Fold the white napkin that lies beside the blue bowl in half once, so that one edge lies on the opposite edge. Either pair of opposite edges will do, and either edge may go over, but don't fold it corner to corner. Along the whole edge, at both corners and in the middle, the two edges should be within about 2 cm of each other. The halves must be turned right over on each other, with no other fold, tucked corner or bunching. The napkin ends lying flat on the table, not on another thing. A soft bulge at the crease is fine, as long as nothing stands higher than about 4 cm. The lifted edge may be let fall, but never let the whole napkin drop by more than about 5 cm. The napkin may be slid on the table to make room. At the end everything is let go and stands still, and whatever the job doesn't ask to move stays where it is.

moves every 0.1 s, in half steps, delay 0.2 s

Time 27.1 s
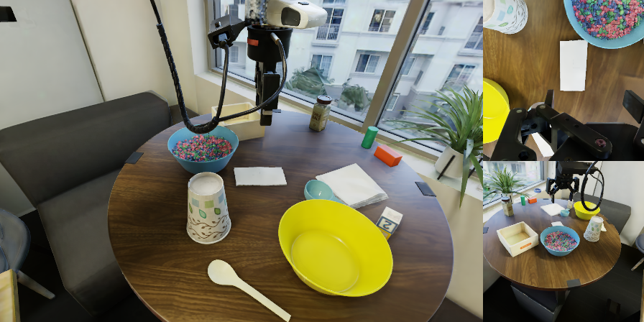C537 R508561367501600499496501600088e419498287

R489506496
R492502498
R494498499
R496494500
R497494501
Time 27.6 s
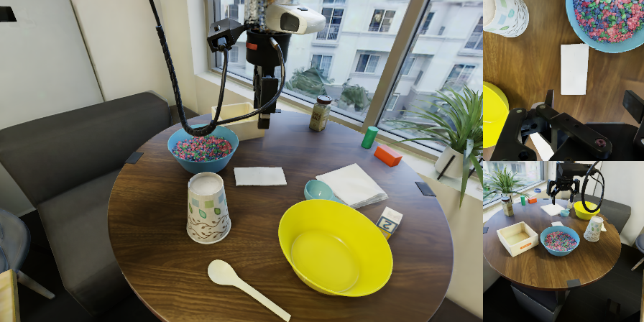C537 R507562367499600499496501600088e419498286

hold
hold
hold
R503504502
R503502502
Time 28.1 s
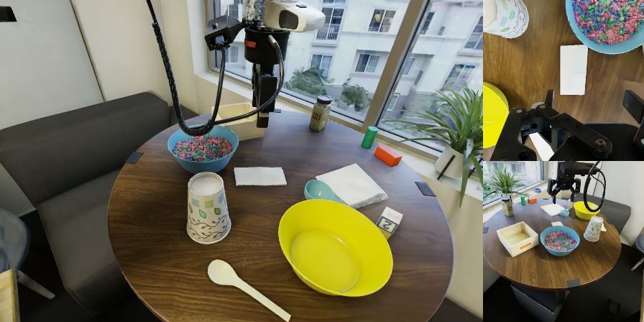C537 R507561367500600500496500600088e418497285

hold
hold
hold
hold
hold
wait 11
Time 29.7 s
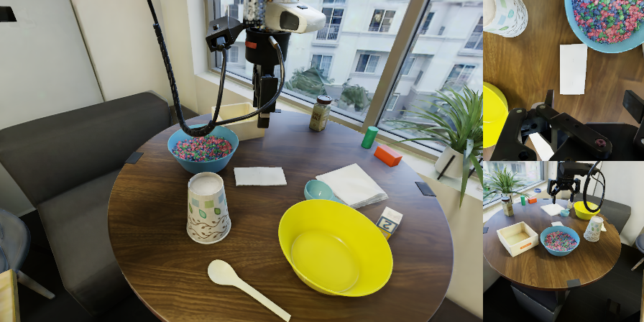C537 R507562367500600500496500600088e418497286

hold
hold
hold
hold
hold
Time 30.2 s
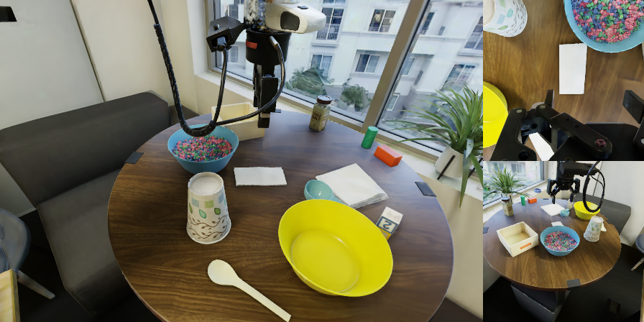C537 R507562367500600501496499600088e419497286

done
